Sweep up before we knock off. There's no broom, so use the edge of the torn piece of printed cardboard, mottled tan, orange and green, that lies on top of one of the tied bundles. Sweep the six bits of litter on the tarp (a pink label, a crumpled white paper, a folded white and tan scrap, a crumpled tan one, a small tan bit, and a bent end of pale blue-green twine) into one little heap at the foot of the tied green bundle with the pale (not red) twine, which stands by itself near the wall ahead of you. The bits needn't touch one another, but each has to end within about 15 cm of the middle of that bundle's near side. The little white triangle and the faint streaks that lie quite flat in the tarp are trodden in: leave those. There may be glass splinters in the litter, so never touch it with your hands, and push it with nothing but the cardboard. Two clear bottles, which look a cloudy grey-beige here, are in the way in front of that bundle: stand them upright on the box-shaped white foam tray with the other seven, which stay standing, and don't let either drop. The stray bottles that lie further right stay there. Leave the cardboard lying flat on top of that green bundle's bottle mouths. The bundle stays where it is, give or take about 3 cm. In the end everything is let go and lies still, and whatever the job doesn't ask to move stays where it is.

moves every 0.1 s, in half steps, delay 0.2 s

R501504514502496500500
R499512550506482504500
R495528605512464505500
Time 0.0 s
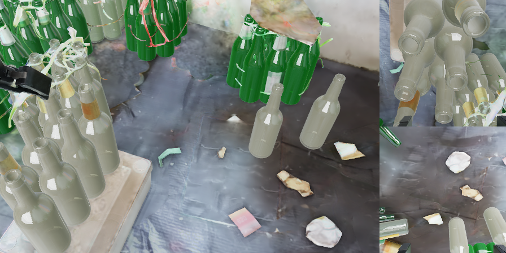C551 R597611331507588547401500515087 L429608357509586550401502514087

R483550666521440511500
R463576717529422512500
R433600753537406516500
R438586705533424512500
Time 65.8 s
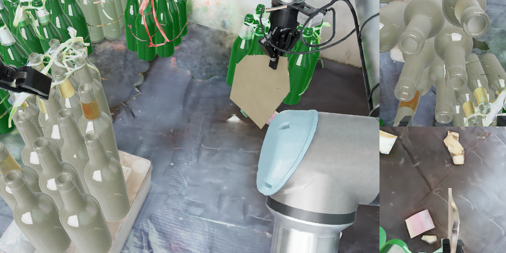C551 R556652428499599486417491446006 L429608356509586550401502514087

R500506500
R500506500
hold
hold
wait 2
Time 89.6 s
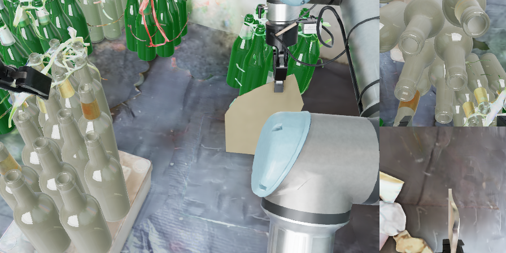C551 R558662414510593465484467407006 L429608356509586550401502514087

R496524506506498500493
R497514510508496499493
R497502518514496499493
R498496526518494499493
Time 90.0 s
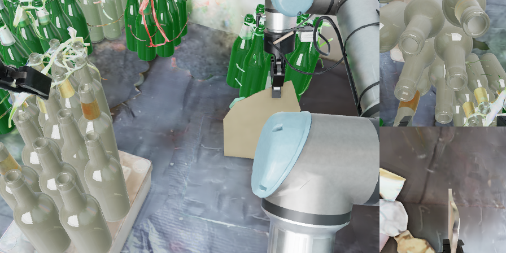C551 R558667415509594466484468407006 L429608356509586550401502514087

R498490534524496498493
R501484542528498498493
R503482544530500498492
R505482542528504498492
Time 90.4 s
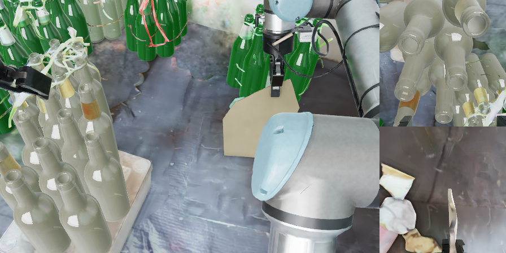C551 R558667418510596473486475404008 L429608356509586550401502514087

R505482540526506496492
R504484532522506497492
R504486524518506499492
R502446504512504499492
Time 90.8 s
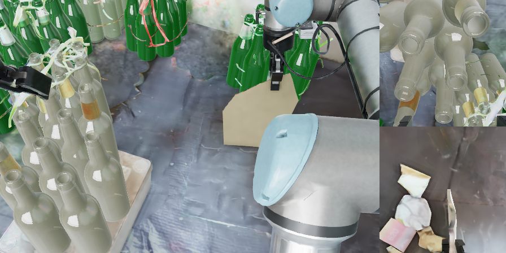C551 R558665422511598484485486402008 L429608356509586550401502514087

R499406486508504499492
R500396472520500493492
R501396462533498486493
R505410456545496481493
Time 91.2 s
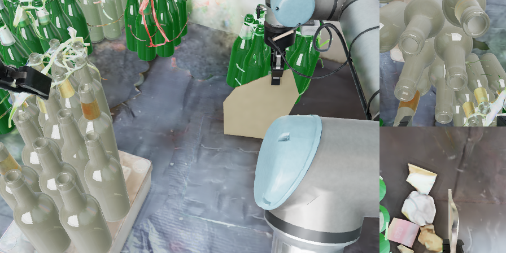C551 R558659423512599488483490402007 L429608356509586550401502514087

R505422454555494476493
R505430452558494474493
R505432450560496474493
R505434450562498474493
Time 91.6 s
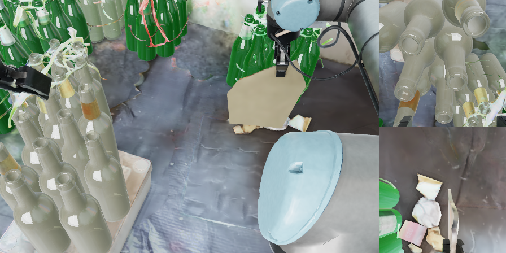C551 R559649418520598507485510402007 L429608356509586550401502514087

R505434450562498474493
R503448460549500481493
R502462472533500488493
R501476482520500493493
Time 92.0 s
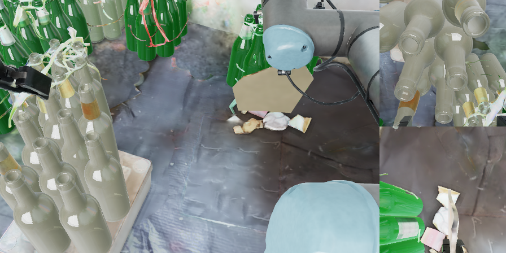C551 R559642412530590531489536407006 L429608356509586550401502514087

R501486490510500497493
R500490496
R500494498
R500494498
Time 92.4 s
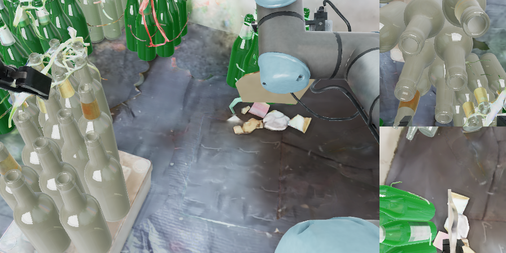C551 R559639410532587538490543410006 L429608356509586550401502514087

hold
hold
hold
hold
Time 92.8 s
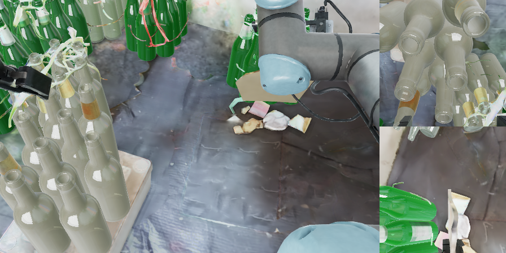C551 R559638410533586539490544411006 L429608356509586550401502514087

hold
R507504508496498498493
R523508520488494497493
R551518541476488496493
R582532559462480495493
R613542572448470496493
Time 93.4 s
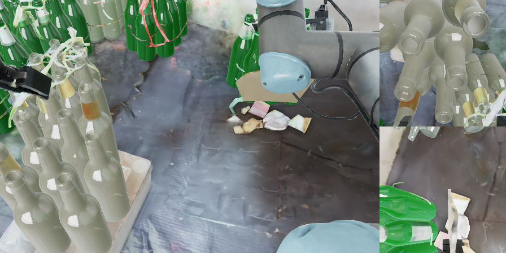C551 R561639411533587537492541409006 L429608356509586550401502514087

R642554577438464498493
R661562573430458503493
R670566561428456509493
R672568546431456515493
